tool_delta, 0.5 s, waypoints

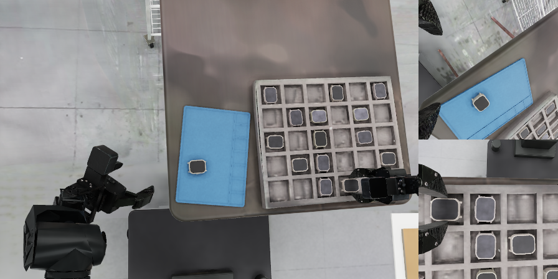R 558 947 -10, -17 99 -1, -8 0 100, 39. L -47 934 20, 51 81 29, 78 -29 -55, 99. Camera 843, 14 98 12, 99 -14 0

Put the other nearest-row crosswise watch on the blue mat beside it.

R687541515500501500489 L500500500500500500500
